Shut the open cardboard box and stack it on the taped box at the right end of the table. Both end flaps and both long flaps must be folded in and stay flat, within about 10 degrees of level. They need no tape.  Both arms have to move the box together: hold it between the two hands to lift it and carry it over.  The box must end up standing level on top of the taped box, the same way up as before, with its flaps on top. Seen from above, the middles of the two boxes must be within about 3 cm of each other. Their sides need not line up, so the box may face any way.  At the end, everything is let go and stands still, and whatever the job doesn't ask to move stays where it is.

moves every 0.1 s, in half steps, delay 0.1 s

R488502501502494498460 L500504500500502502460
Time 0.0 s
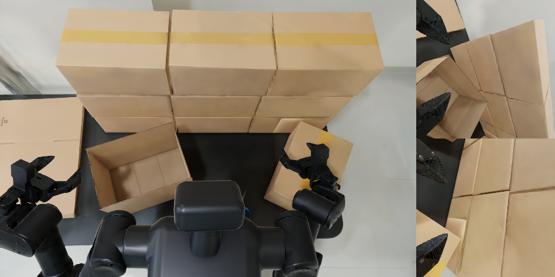C569 R587778352479557580597501525095e574771234 L393746325530558576592503461095e405758229

R476504502502490498460 L500508498498504504460
R470510498502488498460 L498512498498504504460
R468508499502486498460 L498512498498506504460e496484474
R474510498502490498460e522486476 L498512498498504502460e494480470
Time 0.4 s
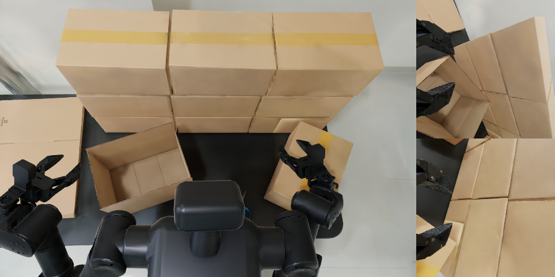C569 R583778353475555580595498531056e574770232 L393747326531559575591505459056e405758228

R474508500502490498460e530484475 L494510495496502504460
R478510496500488496461 L496510496498504504462
R474508498502486496474 L498510498498506504475
R470510498502486496488 L498514498498504502489e498484478
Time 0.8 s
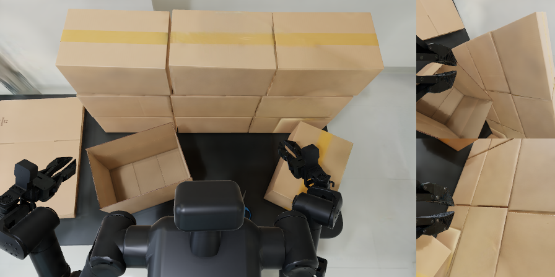C569 R577779353470554579592496539006e577768228 L392749325531560573589507456006e405756224

R470512498502486498500 L500514498498504504500e496482474
R474510498502488498500e531484483 L494512495496504504500
R474510498502490498500e537480483 L498510496498504504500
R476510496502488494500 L498510498498504504500
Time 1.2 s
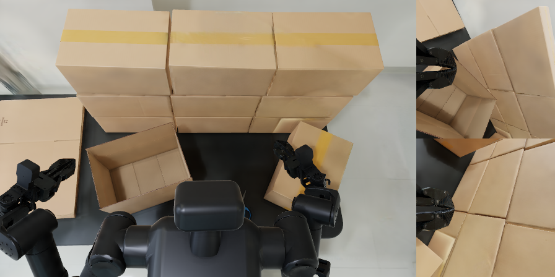C569 R571780353464553577588493546000e580766226 L392751325532562572588509453000e404754220

R472510498502486496500 L498512498498506504500
R472510498502486496500 L498512498498506504500
R470510498502486498500 L498512498498504502500e495484482
R474508498502488498500e530486498 L500512498498504502500e495482482
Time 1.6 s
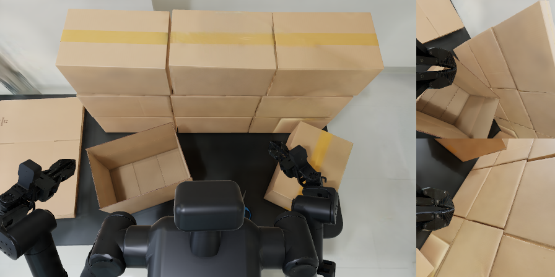C569 R566781353459552575584489554000e585764225 L392753325533563570586511450000e405753219

R474510500502490498500e534484499 L496512496496504504500
R476510498502488494500 L498510496498504504500
R470510498502486496500 L498512498498504504500
R470508500502486496500 L498514498498504504500
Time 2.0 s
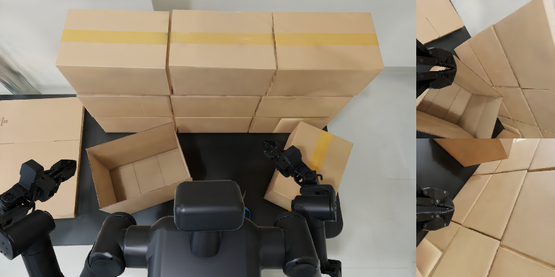C569 R560782354454551572579486560000e589761224 L392755325533565569584513447000e404751217

R470510498502486496500 L498514498498506504500
R476506500502488498500 L498510498498504502500
R476506500502488498500 L500512498496504502500
R472506502504488496500 L500512498498506504500
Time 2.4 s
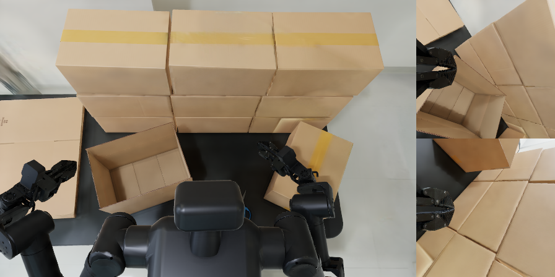C569 R555783354448551569573484567000e592761226 L391757324534566567582515444000e404750216

R470506502504488496500 L500512498498506504500
R470506502502486498500 L498514496498504504500e495486488
R472506502504486498500 L498512498498506504500e495486488
R476506502504488496500 L498512496496504504500
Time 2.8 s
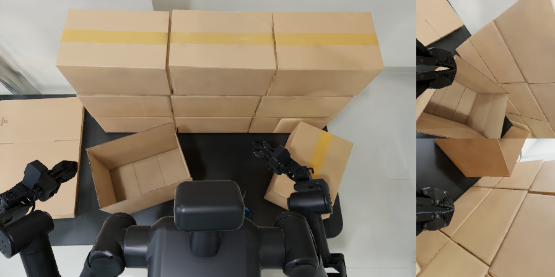C569 R549784354443551565566481573000e595760228 L391759324534567566579517441000e404749215

R476508500502490496500 L500512498498504504500
R472504502502488496500 L500512498498506504500
R470504502504486498500 L498514498498504502500
R470504502504486498500 L498516498498504504500
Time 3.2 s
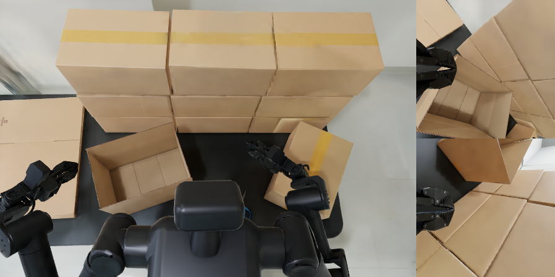C569 R543785354440551561559478577000e597760231 L391760324534569564577519438000e403747214

R470508500502488496500 L500516498498506504500
R474504500504488496500 L500514498
R474504502504488498500 L498514498496504502500
R474508502502488496500 L498514498496504504500
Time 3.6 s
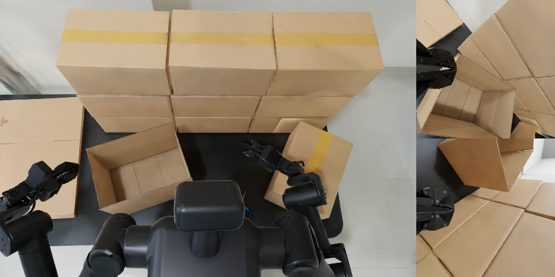C569 R538786354436551557552475581000e599760234 L391763324535570562574520436000e403747213

R470506502504486496500 L498514498498506504500
R470504502504486496500 L500516498498506504500
R472508500502486496500 L498518496498504504500
R476504502504488498500 L500514498498504504500
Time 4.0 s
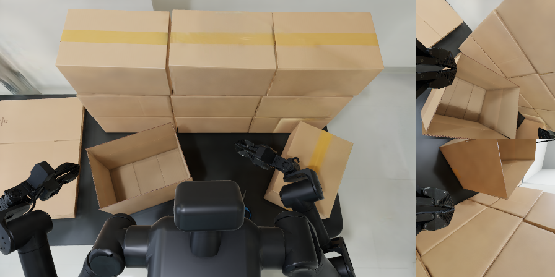C569 R532788354432551552544472585000e600760238 L390765324535572560571522433000e403746213

R476504502504490498500 L498514498498504504500
R474506502502488496500 L498514498498506504500
R470504502504486496500 L498516498498506504500
R472504504506486496500 L498516498498504504500
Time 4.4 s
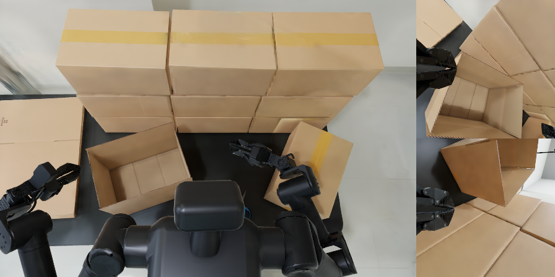C569 R526788354429552547536469588000e601761242 L390768323535573559568523430000e403745212

R470506502504486496500 L500516498498504504500
R476506502502490498500 L500514498
R476504502504490498500 L498514498498504502500
R474506502504488496500 L498514498498506504500
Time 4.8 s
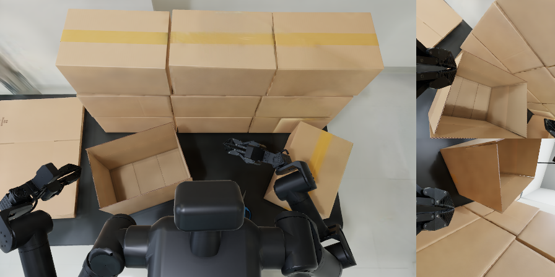C569 R521789355426552543528466590000e602761247 L390770323535574557565525429000e403745212

R470506502504486496500 L498516498496506504500
R470504502504486496500 L500516496496506504500
R472504502504486496500 L500516496498506504500
R476502504502488498500 L500514498
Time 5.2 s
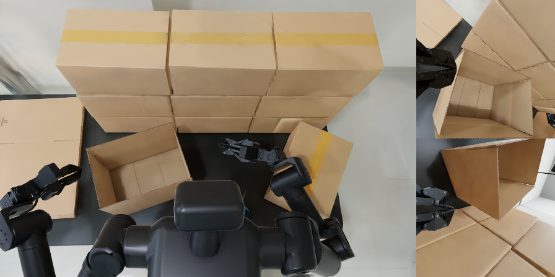C569 R515791354424553537519464591000e602762252 L390773323535576555562526426000e402744212

R478504504502490498500 L498514498498504502500
R476504504504490498500 L498514498498504504500
R476504502504490496500 L498514498
R480504502502490496500 L500512498498504502500
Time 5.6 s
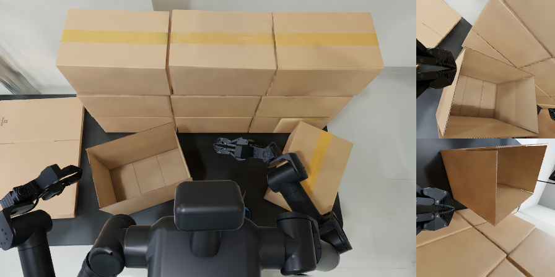C569 R510791355422554532511462592000e601762257 L389775323534577554559527424000e402744212

R480502502502490498500 L500510498498504504500
R482502503502492498500 L500510498
R484502503502494498500 L500510498498502502500
R486500503502494500500 L500508498
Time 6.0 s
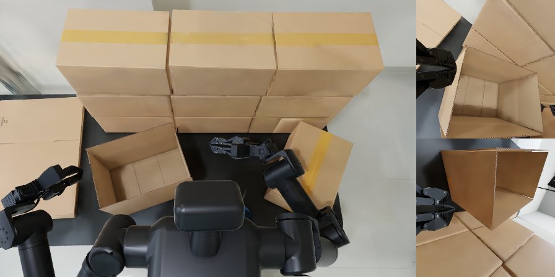C569 R507792355421555528505460592000e600763261 L389777323534578553557527423000e401743212

R488502501502494500500 L500508500498504502500
R492502501 L500506500
R492502501502496498500 L500506498
R490502501 L500506498
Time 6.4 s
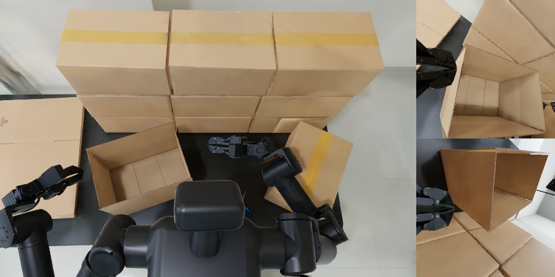C569 R504792355421555526502459591000e599763263 L389778323534579551555528421000e401743212

R490502501500496498500 L500506498500502502500
R492502501500496500500 L498506498
R494502502 L498506498
R494502500500496500500 L500506498
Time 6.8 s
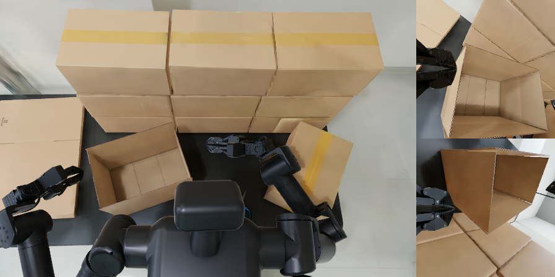C569 R503793355420555525500459591000e599763265 L389778322534579551554528421000e401743212

R494500500 L500506498
R494500502502498498500 L500506498498502502500
R494500500 L500506500
R494500500500498500500 L500504500
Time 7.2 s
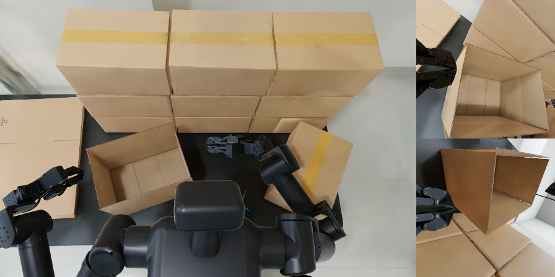C569 R502793355420556524498458591000e598763266 L389779322533579551554528421000e401743211

R494500500500496500500 L500504498
R494500500 L498504498
R494500500 L498504498
R494500500502498500500 L500504500
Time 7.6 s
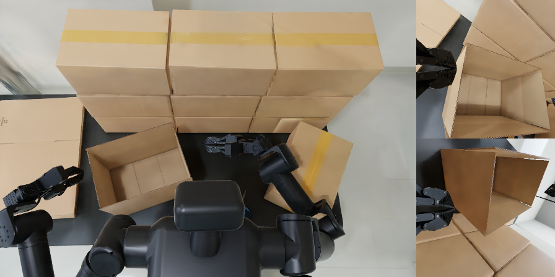C569 R501793355420556522496458591000e598763267 L389779322533580551553528420000e401743212

R496502500 L500504500500502502500
R496502500500496498500 L500504500
R496502502
R496500502
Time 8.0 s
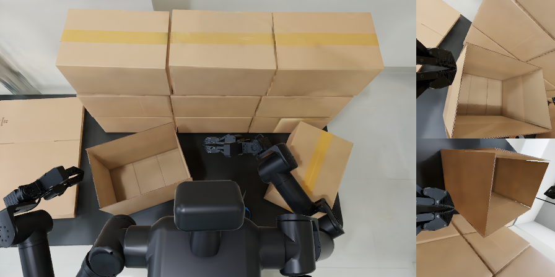C569 R500793355420556521494458591000e597764267 L389780322533580550553529420000e401743211

hold
hold
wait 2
R488502501502494498500 L500512498498504504500
R478504500504490498500 L498524496497508506500
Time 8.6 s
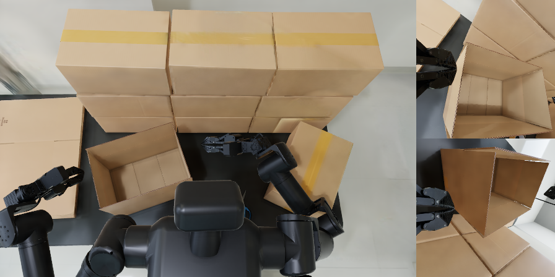C569 R499794355420556520493458590000e597764269 L389780322533580550552529420000e401742212

R470502502504488498500 L500532494497510506500
R470504502504486498500 L500532496497510508500
R478500504504490498500 L500522496498508506500
R480500504502492498500 L500522496498508504500
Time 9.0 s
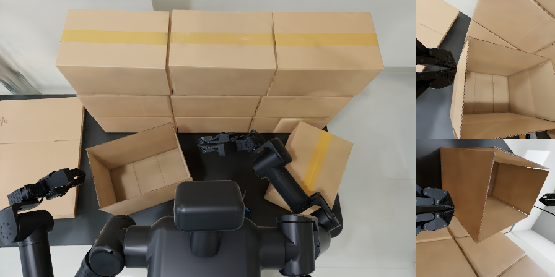C569 R494794355419557515485456588000e594764273 L388786322532583546545530416000e400741212

R476502502502490498500 L496526494498508506500
R472502502504488498500 L498530494497508506500
R472502502504486496500 L498530494497508506500
R470502502504486496500 L498530496497510508500
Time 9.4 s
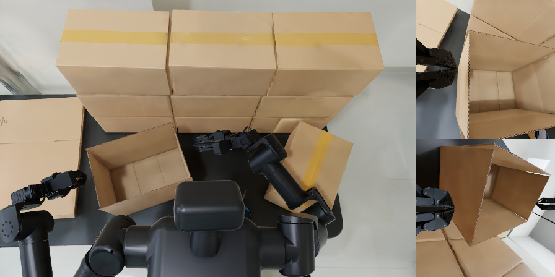C569 R489795355420559510477455586000e592764278 L388791321530585544538531413000e399741212

R482500505504494500500 L498518496498506504500
R482500499502498500500 L510510501
R478502496500498500500 L518508505500502502500
R469500490500496500500 L523510506
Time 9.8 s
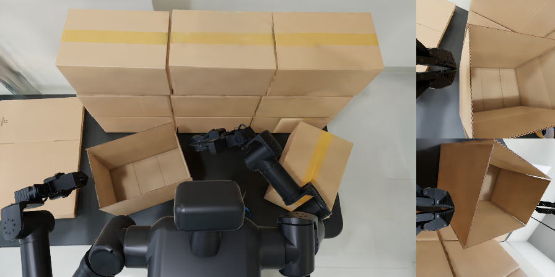C569 R485796355420560507473453584000e589764281 L388795321529586542534531411000e398740212

R469502492502496498500 L523510506500504502500
R473502494 L521508506
R477500494 L523504508
R479502492 L527502510
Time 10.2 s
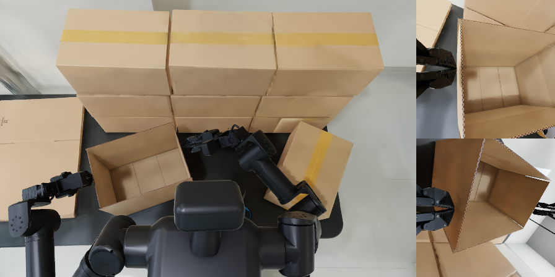C569 R479796354421560506470453583000e586765283 L392797322529587541532532411000e398740212

R475502490 L531500512
R473502488 L531500514
R475502490 L527498512
R475506490 L527504512
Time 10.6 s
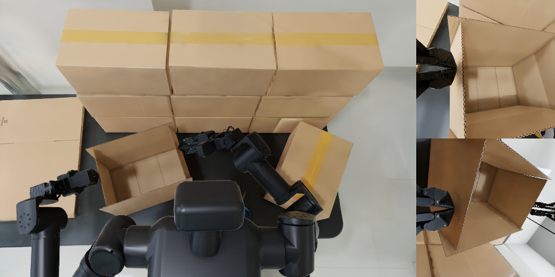C569 R475797352421561506470453583000e583766283 L397797323529587541532531411000e398741213

R475510490 L527508510
R475514488 L529512510
R475516488 L527512510
R475516490 L525510510
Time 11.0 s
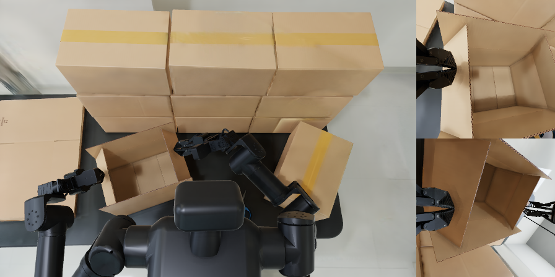C569 R471799350421561506470453583000e580767283 L402799325529587541532532411000e398742214

R477518492 L523514510
R479520492e497498506 L523518510
R481522490e499498508 L523520508
R483524491 L523518508
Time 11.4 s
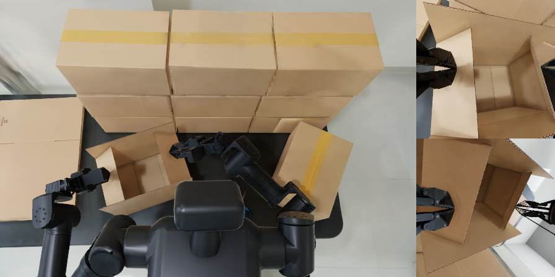C569 R466802349420560506471453583000e578767283 L406803327529587541532532411000e398743215

R486520495 L521516506
R486520495 L517518507
R488524497 L512524505
R490528497 L510528505
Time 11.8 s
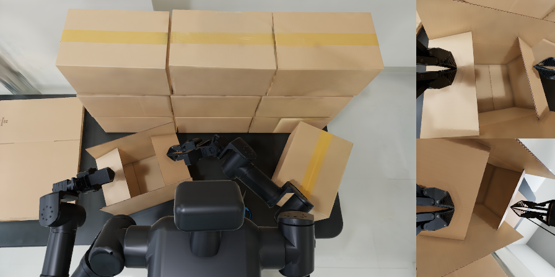C569 R463806348420560506470453583000e577767283 L410807328529587541532532411000e399744215

R492526497e501496510 L510526503
R492526495e503494510 L510524503
R494528497 L510526505
R494528498 L510524505
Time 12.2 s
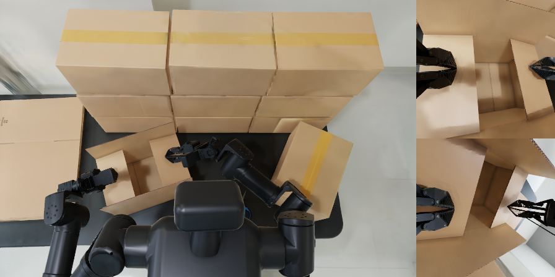C569 R461811347420560506470453583000e577767284 L411812329529587541532532411000e399745216

R504508498 L498506506498500498500
R516490497498500500500 L484488505
R524482498 L475478510498500500500
R526482498498500500500 L475478510
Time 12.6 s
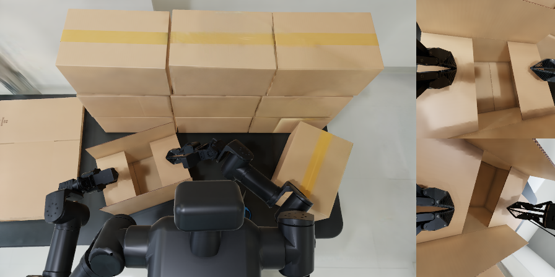C569 R462812346420560505470454583000e578767284 L410813329530587539532530410000e398746218

R526482498e526490502 L475476510498500500500
R516490499e518492505 L484484505
R516490501498500498500 L483484509
R520484494 L479484508498498498500
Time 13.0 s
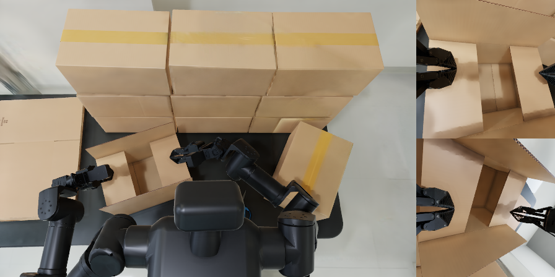C569 R466810346421561504470455584000e582766284 L407810330530588538532529409000e396745220

R524480496 L473478510
R526482494 L473478510
R525484492496500498500 L475478510498500498500
R526484494 L475478508
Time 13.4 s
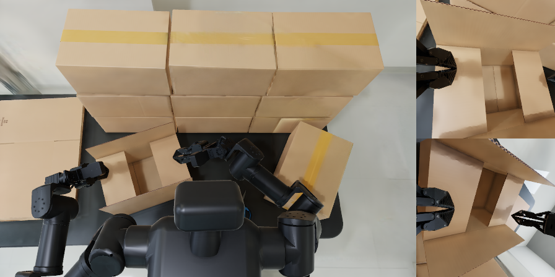C569 R470806344421561503469456584000e585765283 L402807331530588536532527409000e394744222

R518488499 L481482510
R519490492 L483486507
R521490486 L483486507498500500500
R525488484498502500500 L479484508
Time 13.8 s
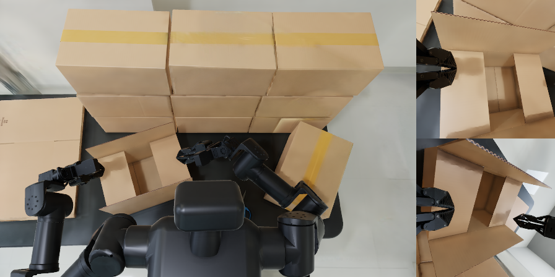C569 R474804343421562503469457585000e588764282 L399804332531588535532525409000e392743224

R527488484 L479482510
R527488482498500498500 L479484508500498498500
R525490484 L479482508
R519490488 L485486507
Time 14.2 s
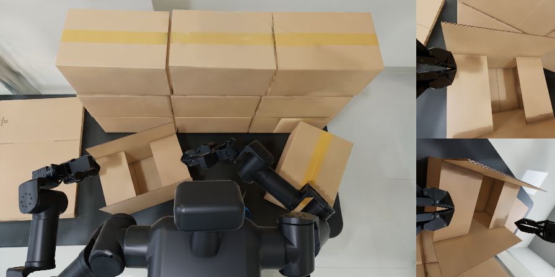C569 R479801340422562502469458585000e593763279 L395802333531589534533524409000e390742226

R519492486498500500500 L485486507498500500500
R521492484 L485488507
R523492484 L481486510
R521492484498500498500 L485488507
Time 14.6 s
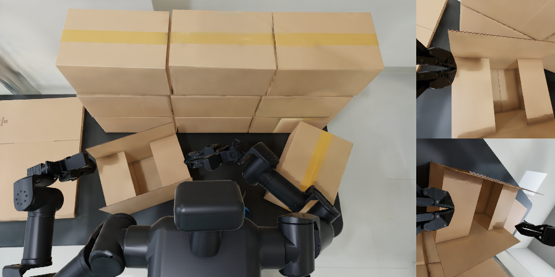C569 R482799338422562502469458586000e596762277 L392800334531589533533523408000e388741228

R519494484 L486488505500500498500
R515492487 L488488505
R515494489 L487488507
R513494489498500500500 L489490507
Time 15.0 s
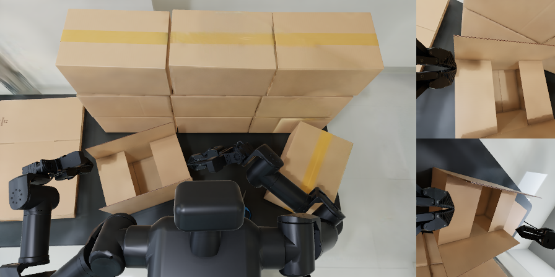C569 R486798335422563501469459586000e599760275 L389799334532589533533522408000e387741229

R513496491 L490490505
R509498493 L494492502
R509498493 L494492504500500498500
R507496491 L494492504
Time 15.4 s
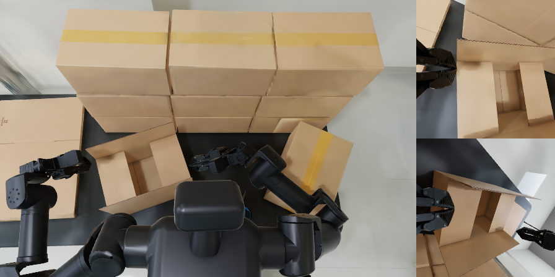C569 R488797334422563501469460586000e601760273 L388798335532589533533522408000e387740230

R509494493 L492492505
R507494493 L494492504
R508496495498502500500 L494492504
R506498496 L494492502500500500500
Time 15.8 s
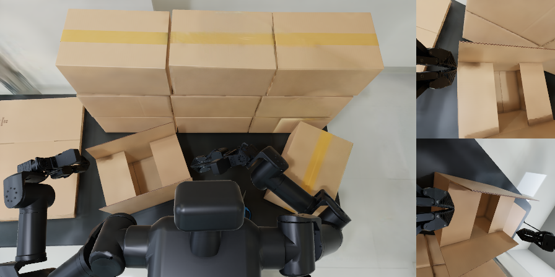C569 R489796333422563501469460586000e603759272 L386797335532589532533521408000e386740231

R506498496 L496494502
R506496496 L496494504
R506496496 L496494504
R506498496 L496494502
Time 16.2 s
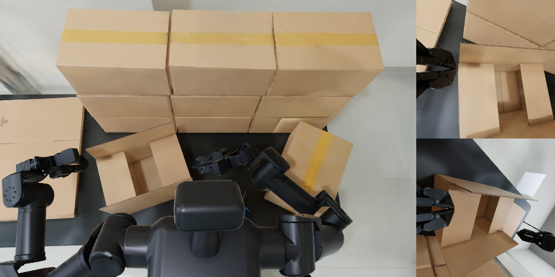C569 R490796332422563500469461587000e603758272 L386796336532589532533521408000e386739231

R506498496 L496494502
R504498498 L496494502
R504496498 L498494504
R504496498 L498494504500500500500
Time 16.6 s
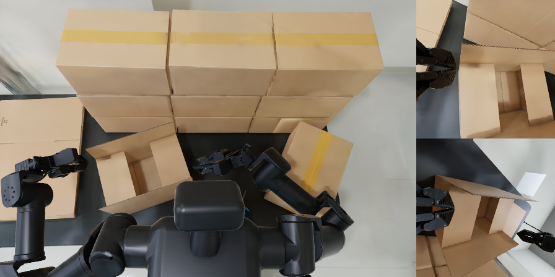C569 R491796331422563500469461587000e604758271 L385796336532589532533521408000e386739231

R504496498 L496494502
R504498496 L496494502
R506498496 L496494502
R506496498 L498494504
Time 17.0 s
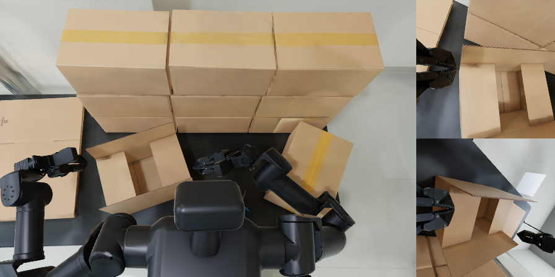C569 R492795331422563500469461587000e605758270 L384796336532589531533521408000e385739232

R502496500e496504494 L498494502
Re494506497 L500494502
L500496502
hold
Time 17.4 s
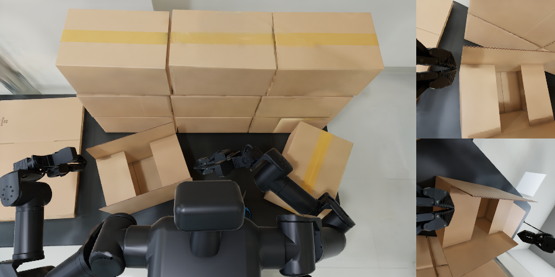C569 R492795331422563501469461587000e605758269 L384795336532589532533521408000e385739232

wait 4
R505498490 L495498510498500500500
R510498479 L488498521
R514500475498498502500 L486498527496500500500
R512500477 L488500525
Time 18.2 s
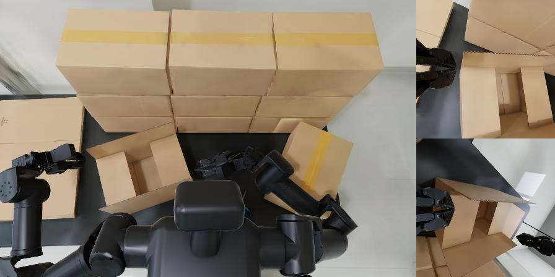C569 R493794328422562500469461587000e606757268 L383794339532590531533520408000e383738235

R514500479 L488500527
R512498477502500502500 L488500527498498500500
R512500475 L488500527
R514502475 L488500527498500502500
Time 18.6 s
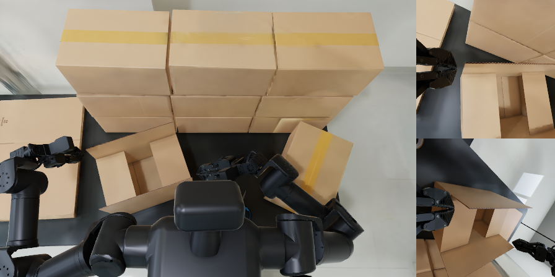C569 R495794324421561500469460586000e610755264 L380794344532590530534519408000e380735241

R509500483498500502500 L491500519
R501500484 L500500520
R496502480 L504502524498500500500
R494500476 L506502528
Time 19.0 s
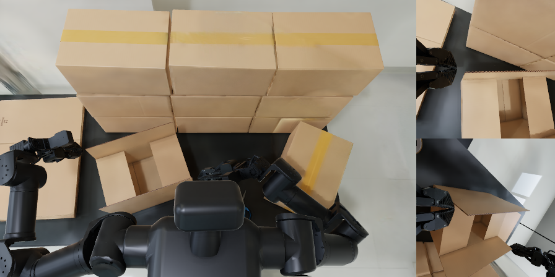C569 R496794320420560499469460586000e612753261 L379794348531590529533518407000e379733246

R492502475 L504500530496500500500
R495502484 L503502518
R489502487 L509500515
R481502490 L517504515
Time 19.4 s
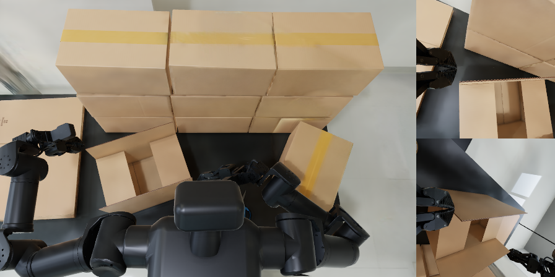C569 R495794316420560499469460586000e612753259 L380793353531591527533517407000e377730251

R473498484 L524502518
R473498486498498502500 L524502520
R481498491 L517500513
R484500505 L516498497
